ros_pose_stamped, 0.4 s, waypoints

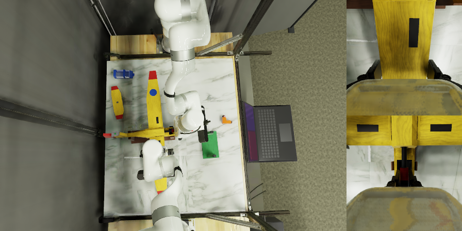R -4 10 133, 25 6 -97, 6 -100 -4, 16. L 90 138 129, -1 9 -100, -100 -6 1, 76. Camera 16 134 1284, -1 -17 -98, -100 3 0
right_pose: {position: {x: -0.0045, y: 0.0102, z: 0.1330}, orientation: {x: -0.991, y: -0.027, z: -0.128, w: 0.026}}
right_gripper: {position: 0.0157}
left_pose: {position: {x: 0.0905, y: 0.1375, z: 0.1295}, orientation: {x: -0.726, y: 0.686, z: 0.036, w: 0.030}}
left_gripper: {position: 0.0758}

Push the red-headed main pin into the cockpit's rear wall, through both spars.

right_pose: {position: {x: 0.0080, y: 0.0106, z: 0.1328}, orientation: {x: -0.991, y: -0.027, z: -0.128, w: 0.026}}
right_gripper: {position: 0.0000}
left_pose: {position: {x: 0.0905, y: 0.1376, z: 0.1294}, orientation: {x: -0.726, y: 0.686, z: 0.036, w: 0.030}}
left_gripper: {position: 0.0348}
